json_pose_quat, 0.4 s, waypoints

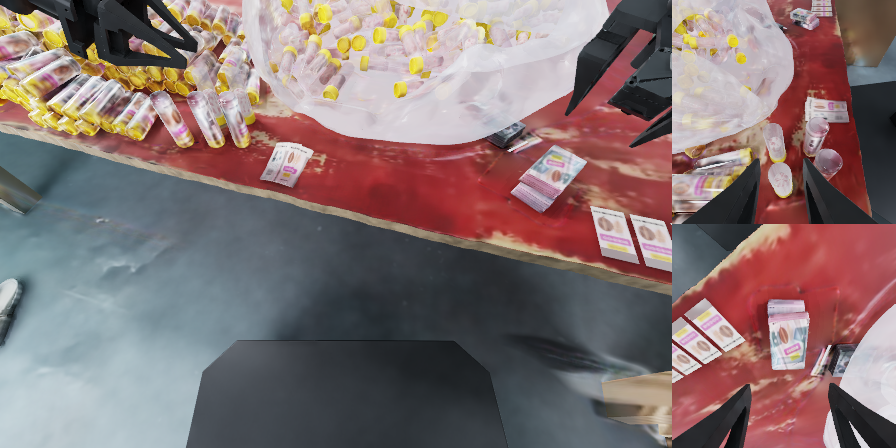R 438 -236 104, 9 -10 -99, 74 68 0, 58. L 562 209 100, -9 -87 -49, -99 13 -4, 32. Base. Camera 219 25 274, 51 0 -86, 0 -100 1
{"right": {"position": [0.438, -0.236, 0.104], "rotation": [0.060, 0.401, 0.914, -0.028], "gripper": 0.058}, "left": {"position": [0.562, 0.209, 0.100], "rotation": [0.368, 0.564, -0.654, 0.345], "gripper": 0.032}, "base": [0.000, 0.000, 0.000]}

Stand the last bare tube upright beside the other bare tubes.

{"right": {"rotation": [0.059, 0.400, 0.914, -0.028]}, "left": {"position": [0.550, 0.211, 0.135], "rotation": [0.272, 0.549, -0.734, 0.293], "gripper": 0.033}, "base": [0.000, 0.000, 0.001]}
